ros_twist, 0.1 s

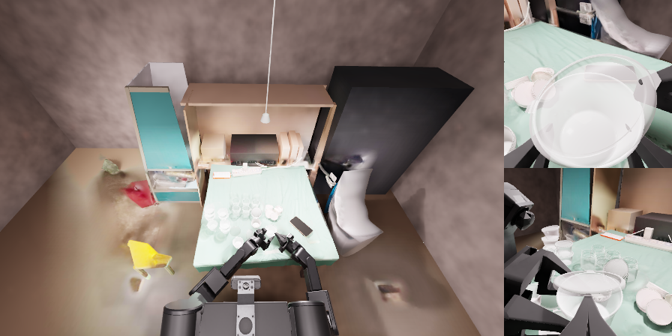R 451 -169 196, 71 70 -3, 70 -71 1, 0. L 472 -135 152, 63 -71 -31, -74 -67 1, 58. Camera -76 -3 1305, 69 -2 -72, -1 -100 2

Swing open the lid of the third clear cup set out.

right_twist: {linear: {x: 0.009, y: 0.009, z: 0.020}, angular: {x: 0.00, y: 0.00, z: 0.00}}
right_gripper: {position: 0.000}
left_twist: {linear: {x: 0.000, y: 0.000, z: 0.000}, angular: {x: 0.00, y: 0.00, z: 0.00}}
left_gripper: {position: 0.056}
